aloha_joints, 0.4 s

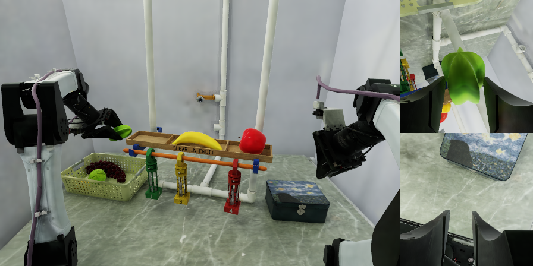R joints -21 48 65 -71 -24 -29, 181 -316 233, 65 19 -74, 29 -96 1, 25. L joints 14 108 112 -76 29 -77, 411 305 247, 39 -40 -83, 92 6 40, 45. Camera -321 -11 520, 94 3 -35, 3 -100 0
[0.248, 1.892, 1.947, -1.334, 0.512, -1.345, 0.51, -0.363, 0.838, 1.127, -1.245, -0.420, -0.513, 0.28]

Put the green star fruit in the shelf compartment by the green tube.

[0.100, 1.795, 2.083, -1.547, 0.520, -1.583, 0.43, -0.363, 0.838, 1.127, -1.245, -0.420, -0.513, 0.29]
